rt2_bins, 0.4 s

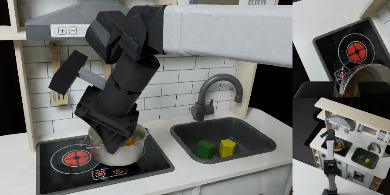R 372 174 138, 37 33 -87, 86 -48 18, 3. Camera -28 300 417, 83 -39 -39, -41 -91 5

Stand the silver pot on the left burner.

0 152 173 123 127 128 128 255
